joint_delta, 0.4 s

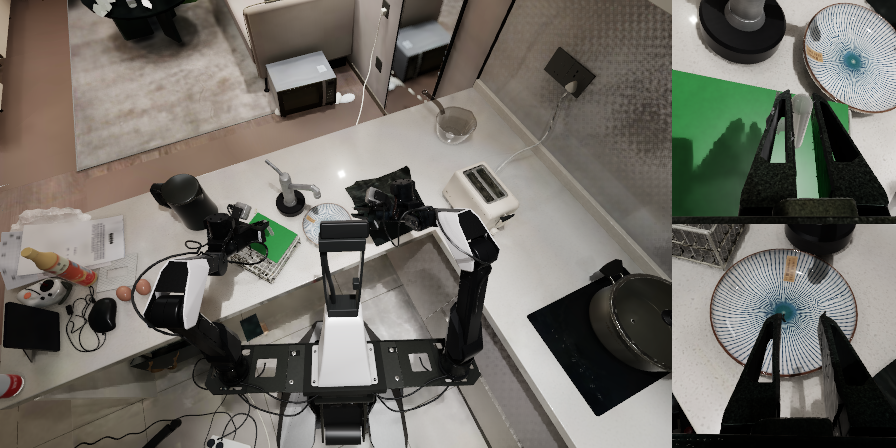R joints 25 101 -68 -13 38 -35, 405 -54 155, 27 86 -44, 95 -30 0, 20. L joints -3 75 -33 -29 -27 2, 367 237 164, 70 -51 -50, -43 -86 27, 10. Camera -96 26 1042, 46 -1 -89, -2 -100 0

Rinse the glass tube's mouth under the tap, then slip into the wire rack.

R500500500500500500503 L730476561476275637490
